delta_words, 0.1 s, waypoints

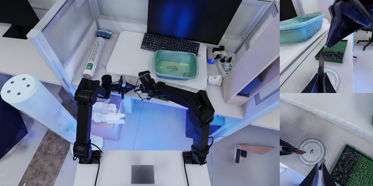R 49 845 549, -16 78 61, 96 -2 28, 7. L -24 874 565, 99 8 11, 10 10 -99, 11. Camera 873, 2 86 51, 100 -2 0

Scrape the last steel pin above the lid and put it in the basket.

R left 14 up 6 near 2 ccw 4 tipleft 1 close 7 L left 2 down 7 away 4 tipnear 2 ccw 2 tipleft 1 close 11
